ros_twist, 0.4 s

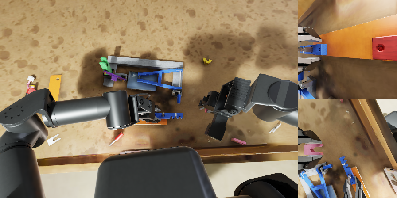R 300 -247 174, 12 9 -99, 49 86 14, 27. L 320 -62 45, -7 -50 -87, 99 -14 0, 38. Camera 146 -2 848, 30 -4 -95, -11 -99 0

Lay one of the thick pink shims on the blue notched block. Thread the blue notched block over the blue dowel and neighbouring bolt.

right_twist: {linear: {x: 0.066, y: 0.041, z: -0.027}, angular: {x: -0.05, y: -0.06, z: 0.12}}
right_gripper: {position: 0.013}
left_twist: {linear: {x: 0.001, y: 0.031, z: 0.096}, angular: {x: 0.00, y: 0.00, z: 0.00}}
left_gripper: {position: 0.039}
